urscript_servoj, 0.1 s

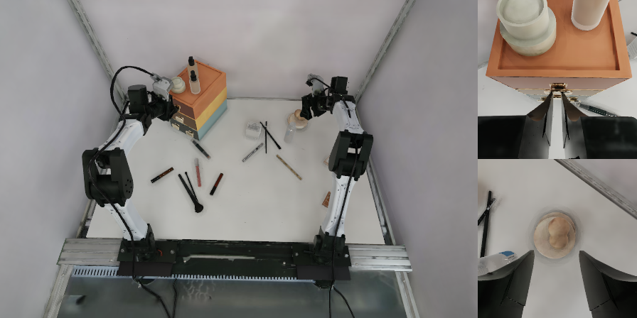R joints -7 136 120 -34 -32 -32, 593 -307 111, 62 45 -65, 59 -81 0, 62. L joints 2 103 78 -3 28 15, 514 254 193, 79 -45 -42, -49 -87 -1, 10. Camera -196 -7 989, 52 0 -86, 2 -100 1
servoj([-0.1218, 2.3695, 2.1006, -0.5895, -0.5500, -0.5526]) # right
rq_move(69) # right
servoj([0.0373, 1.8041, 1.3552, -0.0523, 0.4901, 0.2691]) # left
rq_move(224) # left

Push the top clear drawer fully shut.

servoj([0.0725, 1.7281, 1.2864, -0.0580, 0.5244, 0.2878]) # left
rq_move(220) # left
